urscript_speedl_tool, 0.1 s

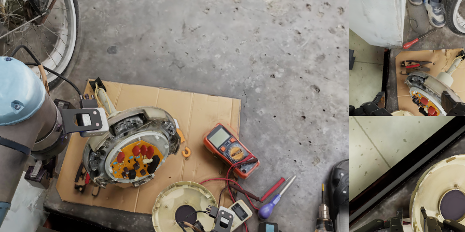R 89 967 22, -2 99 11, -58 -10 81, 29. L -219 602 179, -12 99 7, 23 -4 97, 88. Camera 1035, 0 92 39, 100 0 0

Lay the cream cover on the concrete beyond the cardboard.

speedl(in_tool([0.000, 0.003, 0.006, 0.00, 0.00, 0.00]), a=5) # right
rq_move(169) # right
speedl(in_tool([0.000, 0.000, 0.000, 0.00, 0.00, 0.00]), a=5) # left
rq_move(1) # left
